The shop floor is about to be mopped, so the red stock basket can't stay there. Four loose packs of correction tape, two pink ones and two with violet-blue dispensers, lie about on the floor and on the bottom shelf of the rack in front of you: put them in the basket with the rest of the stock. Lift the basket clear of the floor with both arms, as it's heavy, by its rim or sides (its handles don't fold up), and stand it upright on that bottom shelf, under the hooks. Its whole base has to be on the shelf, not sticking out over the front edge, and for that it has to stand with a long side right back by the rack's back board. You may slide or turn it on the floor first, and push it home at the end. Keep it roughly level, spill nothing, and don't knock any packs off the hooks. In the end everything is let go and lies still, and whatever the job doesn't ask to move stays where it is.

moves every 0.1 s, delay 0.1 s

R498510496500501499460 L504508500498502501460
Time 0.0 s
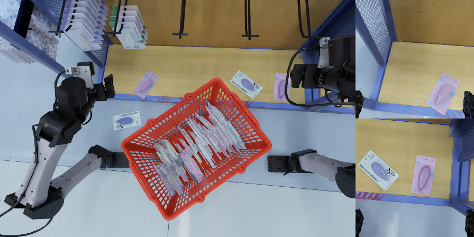C577 R589667322500589547600501498094 L417667327501556583600501498094

R496521492499501499460 L507516500496504502460
R497532492498503498478 L513529501492507503479
R498532495500505498500 L519536502490510504500
R500523500502506499500 L519532502491510503500
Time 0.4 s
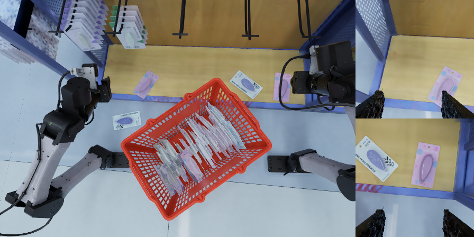C577 R587677319501592539600500498054 L418674327501561579600504496055

R503522507501506499500 L520531504492511502500
R505521512500506500500 L521531506492512502500
R506524514498506499500 L523534508492513502500
R507528516494506500500 L523536511491514502500
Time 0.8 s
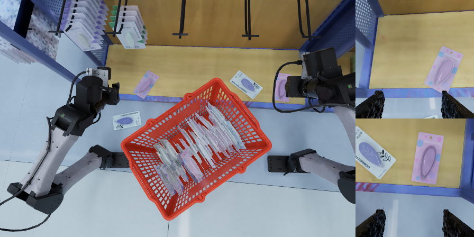C577 R587687319503594535600499495054 L422687327504571570599507487055

R508531518492506500500 L523535512491514501500
R508531518491505501500 L522534514491514500500
R507530516491504502500 L521534515491514500500
R507530516490503503500 L519535516491513500500
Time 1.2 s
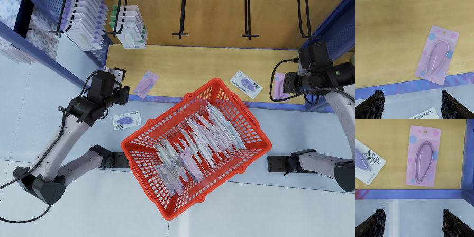C577 R590698324506597524599497488054 L428702329510582557596508472055

R507531515490502503500 L519535516492513500500
R507532515489502503500 L519536517491514500500
R506530515490501503500 L518533517491513499500
R506526514491501503500 L516528517492512499500
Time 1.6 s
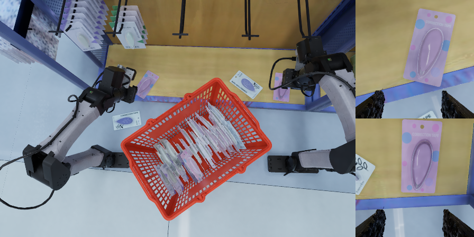C577 R593707328504599513599498484054 L432714332512588545592507462055

R504517512494500503500 L514516516496510498500
R503511512496500503500 L515504519498509497500
R503507512497500503500 L516496521500508497500
R503506512497500503500 L515494522499508497500
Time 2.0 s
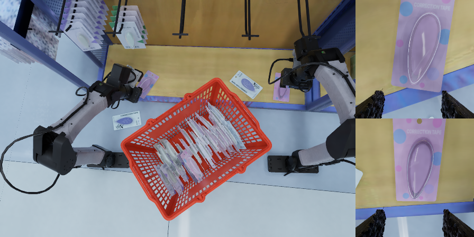C577 R594716330502600504598498482054 L434723334514593534589504454055

R503506510497500502500 L513497517498507498500
R502505509498499502500 L510498514498506498500
R502504508498499502500 L508499510497505499500
R503503508 L507499508497505499500
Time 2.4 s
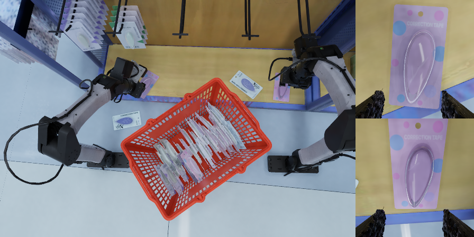C577 R595719332501600500598499481054 L438724338516593532586503449055

R503503509498500502500 L507499508496504499500
R502503508 L506499506496504499500
R501500507 L504499503496503499500
R501498504 L502498500496502499500
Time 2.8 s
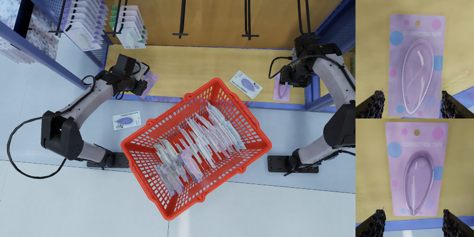C577 R596721333500600499598500481054 L439725341517594531585502447055

R501497504 L501497499497502499500
R501497504 L501497500497502500500
R501497504 L501497500497502500500
R501497503 L501498500
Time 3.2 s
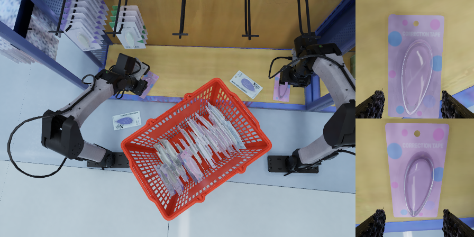C577 R596722334500600499598500481054 L440725341517594529584502446055

R501497502
L500501497
R500499498
R500500496
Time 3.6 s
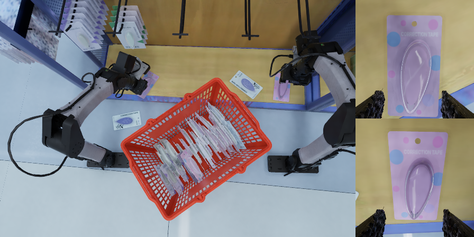C577 R596721336499600500598501481054 L440725341518595527583500445055

R500500496
R500500496
R500500496
R500500496
R500500497
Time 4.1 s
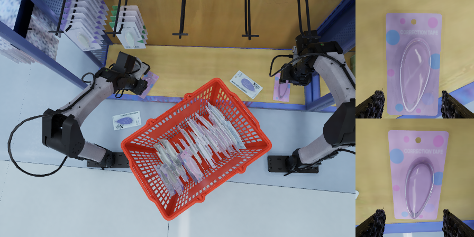C577 R596721335499600500598501482054 L440725340518595527583500445055

hold
hold
hold
hold
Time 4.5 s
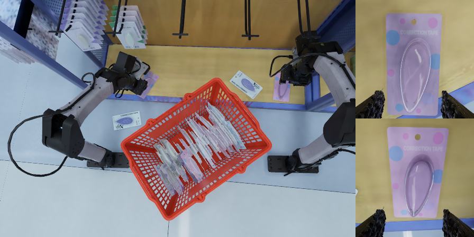C577 R596721335499600499598501482054 L440725340518595527583500445055

R501511501 L502505504
R502520503 L504510507
R503526503 L504512509
R503524504 L504507510
R502522504 L505506512504500498500
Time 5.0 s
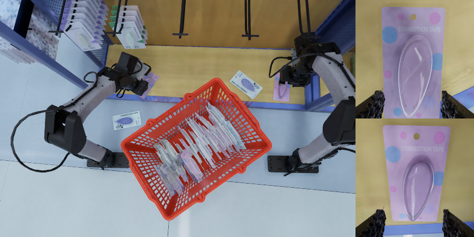C577 R597725334499600496598500481054 L440729340516596523583499445055

R500519506 L506506512505500498500
R500520505 L506509512504500498500
R500520504 L505510509503500498500
R500519504 L504510508503499499500
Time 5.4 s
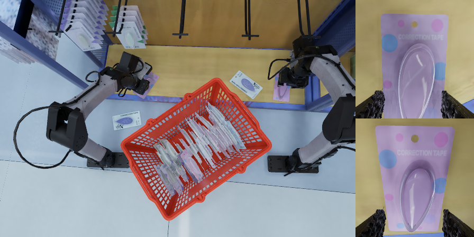C577 R597728334499600497598500481054 L441730342517595525583500445055

R500518504 L504510507503500499500
R500517504 L503511506
R500517504 L503512505
R500514503 L502510503
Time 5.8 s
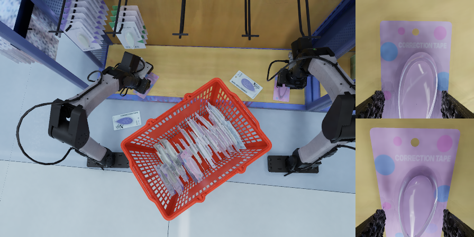C577 R597731335499600497598500481054 L441732344517595526583500445055

R500511503 L501507501
R500509502 L501505500
R500509502 L500505499
R500509501 L500506499
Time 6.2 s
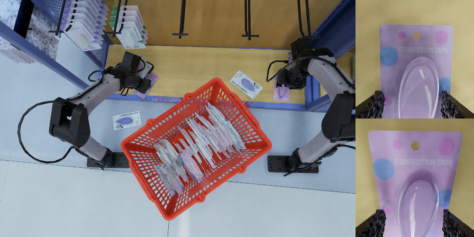C577 R597732335499600497598500481054 L442733345518595526583500445055

R500509501 L500506499
R500507501500500500460 L500506498500499500460
R500504502501500500460 L500504497500499500460
R500502502501500500465 L500502499500500500465
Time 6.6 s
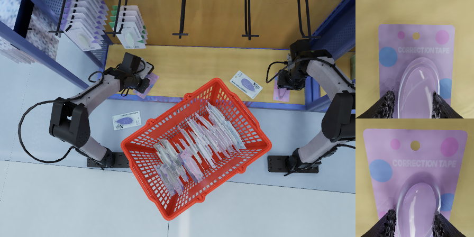C577 R597734335499600497598500481032 L442734345518595527583500445032

R500501501500500500472 L500501499500500500473
R500501500500500500472 L500501498500499500473
R500501501500500500472 L500501499500499500473
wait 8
R500491500 L500491498
R500481500 L500481498
R495469493502498501490 L501475488501501500490
R491457487504496502490 L503469477503502500490
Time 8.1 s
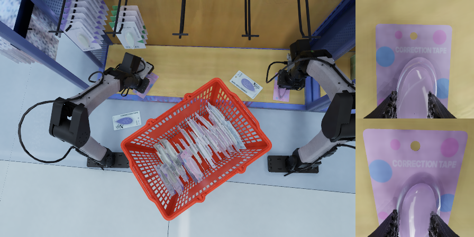C577 R597734335499600498598501482029 L442734345518595527583500444028

R488450480504494503490 L504466472504502500490
R483434469507491504490 L503460462504502501490
R477426458508488505490 L501456456504502502490
R481443462504489504490 L497466465502500502490
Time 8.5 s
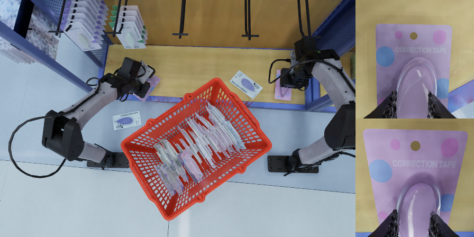C577 R594723333497600505599504486029 L446725337522592531580501440028

R481446455503489504490 L496460467501500502490
R480448450502488504490 L495456468500500503490
R474438444505486505490 L497442464499502504490
R480447454505489505490 L498447475
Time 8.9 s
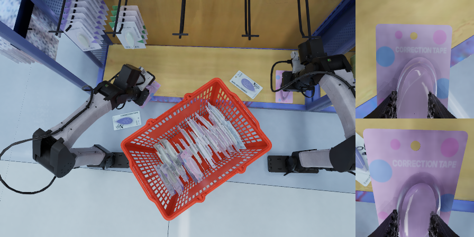C577 R588708325492599512600509497029 L447715327523592532577503437028

R482445454507489505490 L497440478502501501490
R479443455507488506490 L495440472500501502490
R472434449510485507490 L499429466499503502490
R479444458509489506490 L497441473
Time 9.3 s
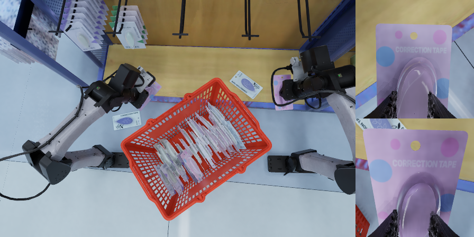C577 R579692314484597519598514512029 L452696320526591532573503432028

R479446458508490507490 L494444469499501502490
R476447457506490507490 L493447462497501503490
R461444455505487508490 L503442453498503502490
R454441454505486510490 L508446450498503502490
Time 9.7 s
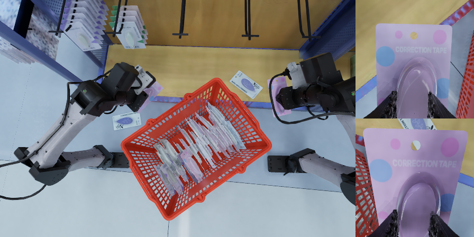C577 R568677305475594525594518529029 L456677311532589532569502427028

R459456458502489508490 L505469451496500504490
R465472464499493505490 L502484457495498505490
R470483470498495502490 L500491463496496505490
R481485478 L497491475498495504490
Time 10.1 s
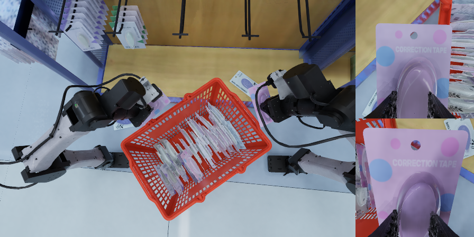C577 R552668296464591522587523544029 L463670297533590527563500423028

R482485481500499501490 L500492476500495502490
R480487481501498500490 L502495474500495502490
R473489478501495498490 L507497469501497502490
R481490482501497498490 L503497478501496502490
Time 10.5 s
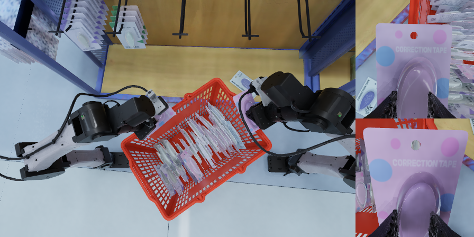C577 R539667289463592515582525551029 L468670285533591524561499421028

R484498486501497496490 L502503481501494502490
R486505487501496494490 L503509480501494502490
R481511486501494492490 L506515475501495502490
R487505489501495494490 L505513483501495502490
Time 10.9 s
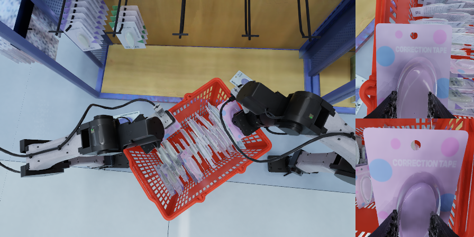C577 R530673285469595508579521557029 L471674275531593522560499420028

R491509494502495493490 L506516490501494500490
R494513497502494493490 L507521493502493499490
R491521496502492491490 L507528490502494500490
R494515496502493493490 L506516494502495498490
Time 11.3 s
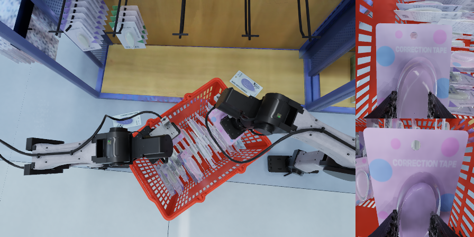C577 R525679284477597504578517560029 L472682270526594521561500421028

R496521498502492492490 L507515497502495497490
R496525499502491491490 L507519498502495497490
R495532500502489489490 L505528495502495499490
R496526500502490491490 L505519497502496498490
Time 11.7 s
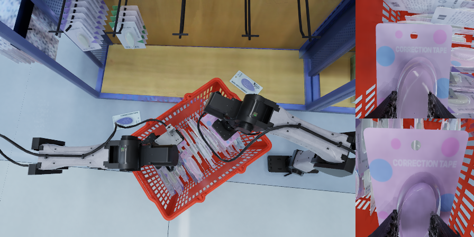C577 R523689283486599499575511565029 L474692266524595520563501422028

R497526501502490491490 L506518498502495497490
R497527501502490491490 L506521499502495497490
R498527500502490491490 L504524498502496498490
R500528499503492493490 L504524501503496498490
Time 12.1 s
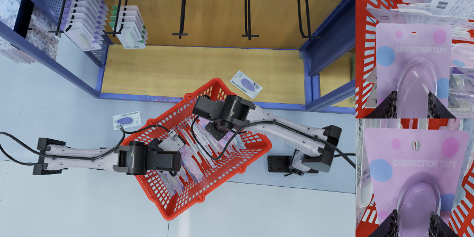C577 R520701283497600495570506571029 L474701263523595519564500423028

R503524499504494497490 L505521504503497497490
R504514500504496499490 L505516505503497497490
R503507502505497500490 L504509506503497497490
R507501505505498499526 L504502506503497497526
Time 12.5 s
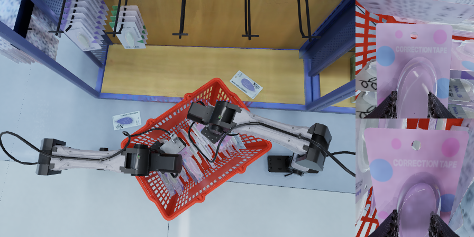C577 R518710281500600493567505574029 L474709262523595519565500424028

R509500506505499498526 L503502506503498498526
R510498506506499498523 L503502506503498499523
R507493505505499499500 L497502506503498501500
R508493505505499499500 L496502505503498502500
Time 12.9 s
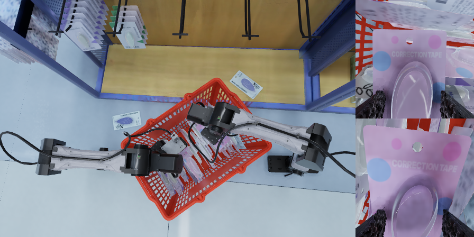C577 R518712282500600493566505575053 L476709262526594520565498424053

R509493505505499498500 L496502505503498502500
R508493504505499499500 L496502505502498502500
R506480503503500499500 L496489504502499502500
R504467500 L496475503
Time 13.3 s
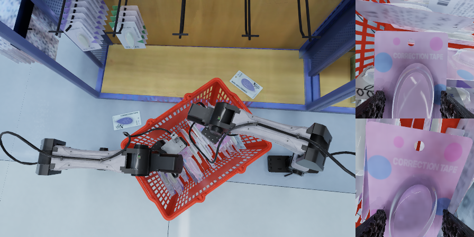C577 R519712283502600497566501575053 L476709262526594521566499425053

R503450500505499504500 L493456506502502501500
R504439500509498507500 L490438509502505499500
R512433502513498508500 L482428513502509498500
R518426505516497509500 L472423517502512499500
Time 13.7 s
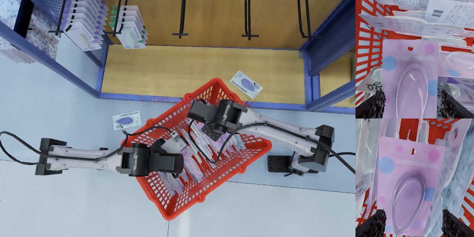C577 R518701286497600505566499575053 L478699264527594522565499424053

R526426511517497509500 L461425523502514499500
R534431518517498508500 L454429525501516500500
R540448522514499505500 L450449525500515502500
R542462525511500502500 L452465521499515503500
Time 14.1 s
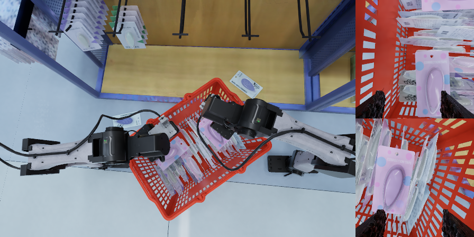C577 R524681290486596522564492576053 L471679274532592524560500420053

R541472526509500500500 L454476517498516504500
R529482516505499499500 L467480508498514502500
R529489515504499497500 L470482508498514499500
R532493517503499496500 L468485509499514498500
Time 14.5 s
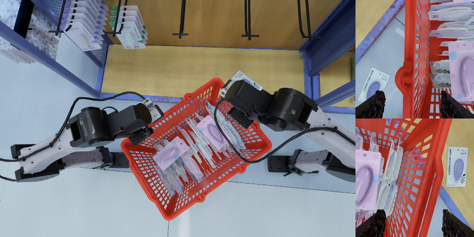C577 R535672299485594532566486574053 L459675285527594523556504417053

R538494522503501496500 L462486515499513498500
R530494516502500497500 L470488507499513498500
R526500514501499497500 L473498502498514499500
R524509515500499496500 L473506502497515499500
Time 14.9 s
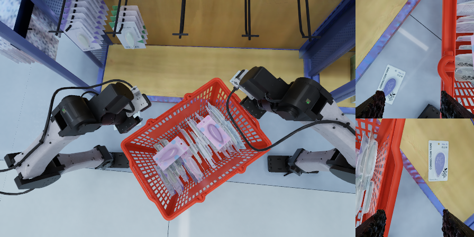C577 R546672306490593535568481571053 L450673293526594522553505415053

R527515521499500495500 L467511507497514500500
R516508518 L477504503499513498500
R508511519501499501500 L484508499499515497500
R504517520500498501500 L486515497499516496500
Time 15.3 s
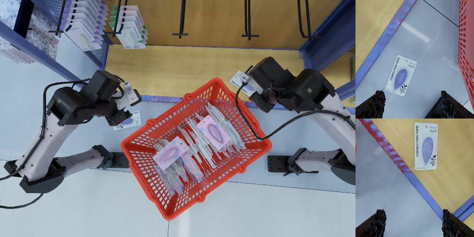C577 R555678311499595532567477570053 L439679299522596517549504413053

R506525523499499501500 L482522501499514497500
R500517519 L491512502502512495500
R494519520498498504500 L496513503503513494500
R490522521497498505500 L495516503504513494500
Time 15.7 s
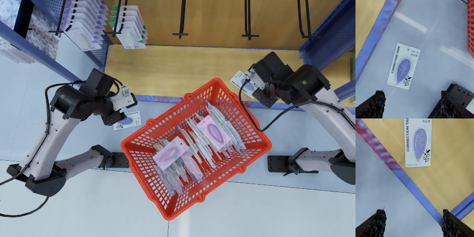C577 R561686316504595529567475570053 L432689300518598510542502409053

R491531524494499504500 L490524504502512495500
R489529519494499504500 L496515503503510494500
R486528520493498504500 L498515504504511494500
R484528521492498505500 L497519504504511494500
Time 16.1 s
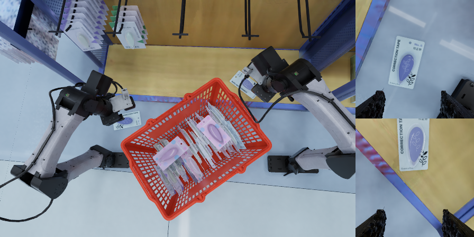C577 R563694322507597525567477570053 L426699300516598506537500407053

R485533524490498505500 L493526503503510495500
R485526519492499506500 L497517504503509494500
R484524520492498507500 L498517505504510494500
R482523522492498508500 L497520506505510494500
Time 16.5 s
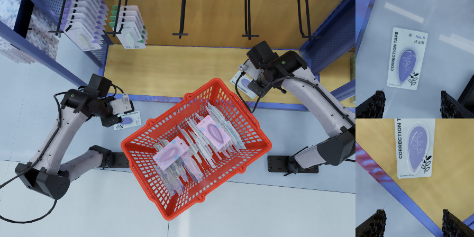C577 R563704327508598516567483572053 L421709301514599503532498405053

R482527525491499507500 L495527504503510495500
R482521522493499507500 L498519504503509495500
R482516519494499508500 L500514507504509495500
R482511517495499508500 L500512507504508495500
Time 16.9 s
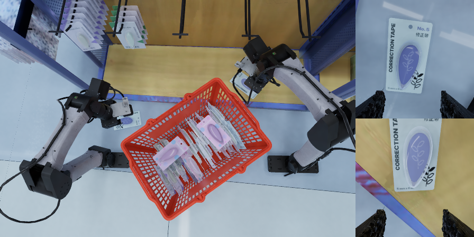C577 R562714332508599506567490574053 L417720301514599502527498404053

R483511517495499508500 L500513505503507496500
R485512514495500507500 L500511503502506496500
R485510511495500507500 L501508504502506496500
R485507511496500507500 L501505504502505496500
